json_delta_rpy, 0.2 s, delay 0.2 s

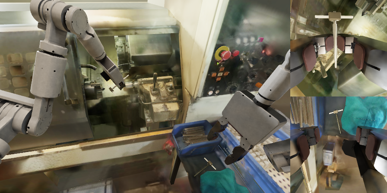R 411 -336 236, 5 11 -99, -95 -29 -8, 101. L 727 151 376, 58 -7 -81, 64 65 41, 18. Base. Camera 58 1 797, 80 0 -60, 0 -100 0

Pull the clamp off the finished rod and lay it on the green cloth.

{"left": {"position": {"x": -10.2, "y": -6.6, "z": 1.7}, "rotation": {"roll": -1.8, "pitch": 0.7, "yaw": 1.3}, "grip": 0.17}}
